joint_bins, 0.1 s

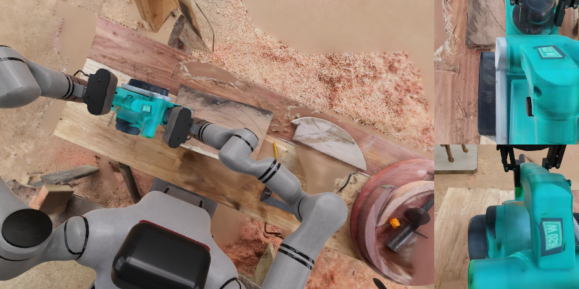R joints 68 99 -140 -80 -92 -44 150, 281 138 144, -4 66 -75, 100 4 -1, 41. L joints -26 -59 98 105 94 99 -134, 266 311 192, 1 -9 -100, -99 -11 0, 34. Camera 322 -4 920, -8 -4 -100, 39 -92 0

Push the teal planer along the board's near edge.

129 129 128 130 128 128 128 0 129 128 128 127 128 128 130 0
